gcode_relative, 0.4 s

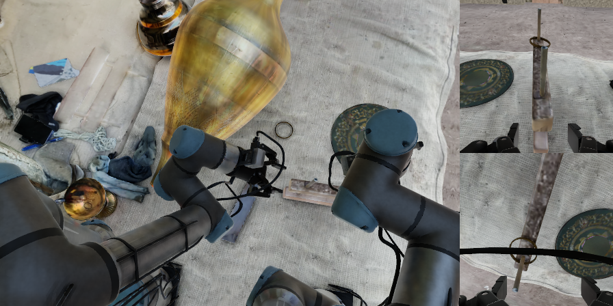R 360 -337 262, 4 -36 -93, 97 22 -4, 87. L 345 -95 165, -4 -76 -64, -100 5 0, 61. Camera 131 -29 1030, 30 9 -95, 13 -99 -5

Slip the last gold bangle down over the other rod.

T1 G91 G1 X52.8 Y29.0 Z-51.7 A2.8 B3.5 C27.4 S87.6
T2 G91 G1 X0.0 Y0.0 Z0.0 A0.0 B0.0 C0.0 S61.6
